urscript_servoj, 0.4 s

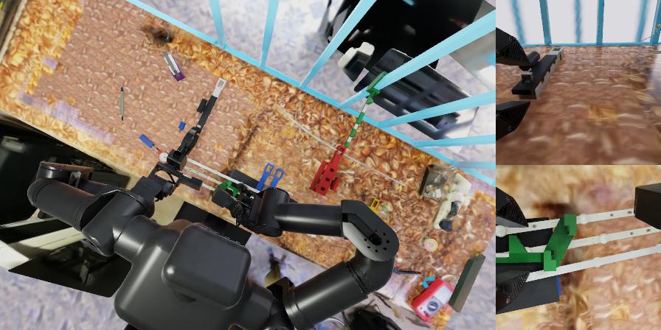R joints 72 -158 -53 -145 -111 31 -39, 158 7 35, 6 32 -95, 100 -7 4, 54. L joints 34 66 -48 -152 -52 74 13, 280 264 36, 89 7 -45, -45 -4 -89, 45. Camera 295 32 996, -1 -1 -100, 52 -86 0
servoj([1.2518, -2.7534, -0.9331, -2.5253, -1.9292, 0.5397, -0.6874]) # right
rq_move(120) # right
servoj([0.5909, 1.1501, -0.8428, -2.6515, -0.9005, 1.2944, 0.2315]) # left
rq_move(143) # left

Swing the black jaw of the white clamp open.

servoj([0.5881, 1.1113, -0.7616, -2.6091, -0.9297, 1.2369, 0.1455]) # left
rq_move(142) # left
